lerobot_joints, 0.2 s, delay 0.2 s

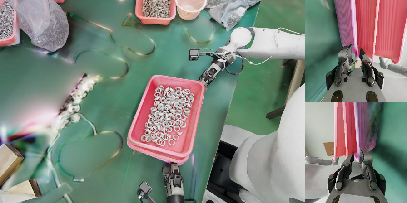R joints -100 -54 86 -91 15 -18 67, 279 -157 90, 22 94 -28, 2 -29 -96, 16. L joints 120 -67 -92 -109 4 -15 -49, 240 150 92, 45 -79 -41, 5 -43 90, 17. Camera 299 188 793, 15 -28 -95, -88 -48 0
{"right_j1.pos": -99.5, "right_j2.pos": -54.5, "right_j3.pos": 86.0, "right_j4.pos": -91.2, "right_j5.pos": 14.8, "right_j6.pos": -18.2, "right_j7.pos": 67.3, "right_grip.pos": 13, "left_j1.pos": 120.1, "left_j2.pos": -66.6, "left_j3.pos": -92.2, "left_j4.pos": -108.8, "left_j5.pos": 3.9, "left_j6.pos": -15.3, "left_j7.pos": -49.0, "left_grip.pos": 14}

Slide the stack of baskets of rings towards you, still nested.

{"right_j1.pos": -102.9, "right_j2.pos": -48.0, "right_j3.pos": 89.4, "right_j4.pos": -90.8, "right_j5.pos": 21.6, "right_j6.pos": -20.8, "right_j7.pos": 69.4, "right_grip.pos": 14, "left_j1.pos": 126.5, "left_j2.pos": -63.2, "left_j3.pos": -99.1, "left_j4.pos": -111.0, "left_j5.pos": -1.7, "left_j6.pos": -18.6, "left_j7.pos": -51.5, "left_grip.pos": 14}
